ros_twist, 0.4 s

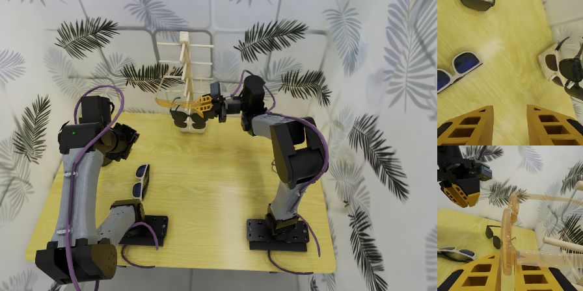R 315 38 256, -10 100 1, 97 9 23, 7. L 196 233 221, 48 -8 -87, 76 -45 46, 25. Camera -195 -49 871, 52 2 -86, 4 -100 0

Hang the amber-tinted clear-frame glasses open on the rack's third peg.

right_twist: {linear: {x: 0.028, y: -0.003, z: 0.006}, angular: {x: 0.00, y: 0.15, z: 0.00}}
right_gripper: {position: 0.000}
left_twist: {linear: {x: 0.000, y: 0.000, z: 0.000}, angular: {x: 0.00, y: 0.00, z: 0.00}}
left_gripper: {position: 0.026}
